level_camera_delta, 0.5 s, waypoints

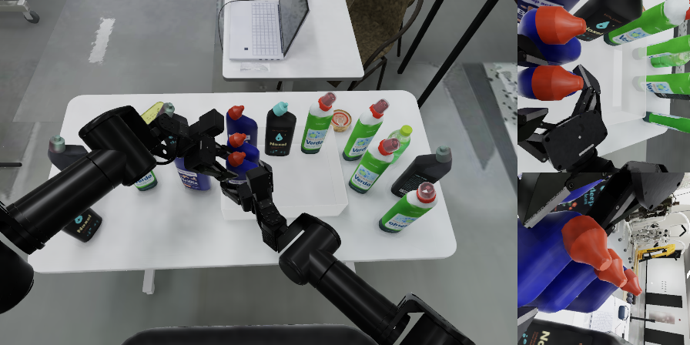R -30 733 405, -38 27 88, 92 0 40, 96. L -53 688 385, 68 73 3, 6 -1 -100, 46. Camera 851, 2 88 47, 100 -2 0

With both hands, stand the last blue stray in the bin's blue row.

R518477454497496498501 L455452487501491496501
